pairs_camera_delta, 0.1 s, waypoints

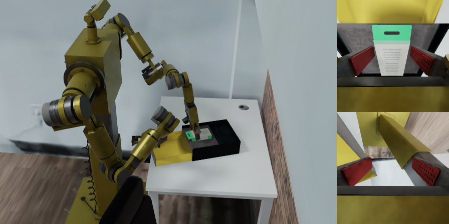R -136 166 1938, -46 32 83, -89 -22 -41, 81. L 141 115 2031, 17 79 59, -24 -55 80, 76. Camera 1324, 0 -83 -56

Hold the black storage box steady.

R: position x=+0 y=-1 z=+0 rotation rx=-0.1 ry=+0.0 rz=+0.0 grip=+2 | L: position x=-1 y=-21 z=-14 rotation rx=-0.1 ry=-0.2 rz=-0.1 grip=+2
